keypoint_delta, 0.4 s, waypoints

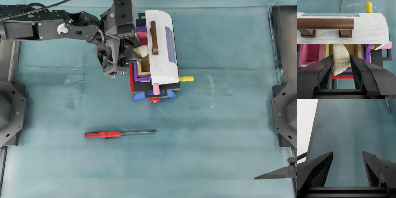R 271 645 -48, -89 46 0, 1 1 100, 44. L -25 591 279, 68 73 5, 9 -2 -100, 23. Camera 783, 0 97 26, 100 0 0

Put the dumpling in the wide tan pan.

R500500500500500496500500505 L519518502498500504499500495
